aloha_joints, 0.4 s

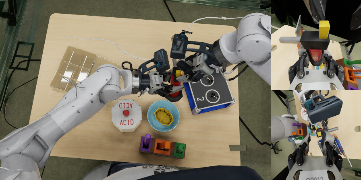R joints 6 -48 -8 -88 23 -32 67, 419 -63 255, -14 59 -80, 95 -16 -28, 36. L joints 59 -66 -36 -84 35 -36 -16, 423 -75 166, 15 -96 -21, -94 -21 27, 34. Camera 125 50 1030, 29 2 -96, 8 -100 0
[1.027, -1.147, -0.635, -1.458, 0.619, -0.625, -0.285, 0.27, 0.106, -0.838, -0.145, -1.544, 0.393, -0.562, 1.174, 0.29]

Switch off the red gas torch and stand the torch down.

[1.070, -1.064, -0.680, -1.524, 0.635, -0.529, -0.268, 0.00, 0.145, -0.880, -0.127, -1.469, 0.454, -0.587, 1.232, 0.28]
